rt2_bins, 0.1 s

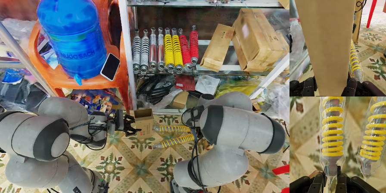R 279 -403 71, -26 -5 -96, 96 13 -26, 23. L 307 -5 173, 11 -91 -41, -99 -12 -1, 53. Camera -119 -43 1143, 56 0 -83, -1 -100 -1

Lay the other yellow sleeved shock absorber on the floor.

0 128 128 125 128 128 128 255 128 128 128 128 128 128 220
